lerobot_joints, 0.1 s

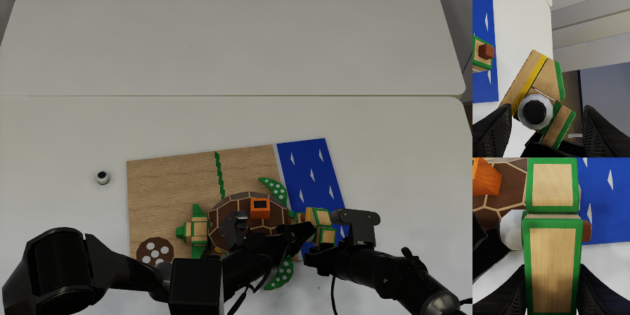R joints 26 64 -25 24 19 2, 227 -163 135, 51 40 -76, 17 -92 -36, 31. L joints -68 107 -49 -28 -40 -55, 248 -117 162, 62 -73 -27, -5 -38 92, 51. Camera -239 -34 1082, 58 3 -82, 6 -100 0
{"right_j1.pos": 25.6, "right_j2.pos": 63.7, "right_j3.pos": -25.1, "right_j4.pos": 23.8, "right_j5.pos": 19.1, "right_j6.pos": 2.0, "right_grip.pos": 31, "left_j1.pos": -68.4, "left_j2.pos": 106.6, "left_j3.pos": -49.0, "left_j4.pos": -28.3, "left_j5.pos": -40.1, "left_j6.pos": -55.1, "left_grip.pos": 51}

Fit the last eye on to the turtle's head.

{"right_j1.pos": 26.1, "right_j2.pos": 63.7, "right_j3.pos": -25.5, "right_j4.pos": 22.3, "right_j5.pos": 18.8, "right_j6.pos": 4.0, "right_grip.pos": 0, "left_j1.pos": -62.6, "left_j2.pos": 98.3, "left_j3.pos": -46.1, "left_j4.pos": -20.3, "left_j5.pos": -29.9, "left_j6.pos": -56.5, "left_grip.pos": 52}
